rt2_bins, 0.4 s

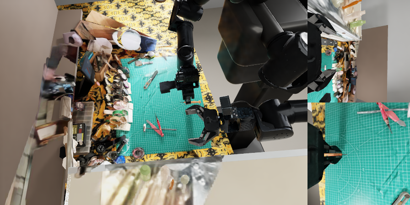R 146 -28 33, -13 1 -99, -12 -99 0, 8. L 261 228 290, 96 -15 -24, -16 -99 -1, 107. Camera 430 585 1040, -9 -53 -84, -98 18 0

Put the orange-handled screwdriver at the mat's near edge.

0 127 129 123 128 128 128 255 128 128 128 128 128 128 0
